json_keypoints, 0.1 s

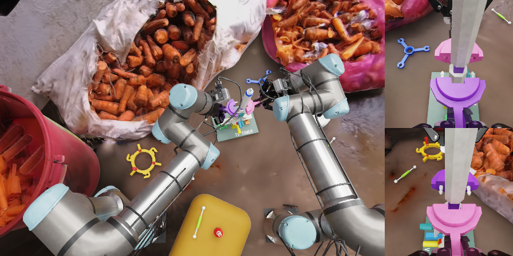R 487 -168 251, -14 59 -79, 97 24 1, 13. L 456 -29 258, 12 -49 -86, -97 -25 0, 13. Camera 139 92 1265, 24 0 -97, 0 -100 0
{"right": {"points": [503.1, -239.0, 346.0, 470.8, -171.5, 250.8, 502.9, -163.7, 251.1]}, "left": {"points": [441.1, 30.1, 361.7, 440.2, -33.2, 258.5, 471.8, -25.1, 258.5]}}

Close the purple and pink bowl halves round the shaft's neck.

{"right": {"points": [503.2, -237.6, 347.9, 477.0, -168.5, 252.9, 496.7, -163.7, 253.1]}, "left": {"points": [441.1, 30.1, 361.7, 446.2, -31.8, 258.5, 466.0, -26.7, 258.5]}}
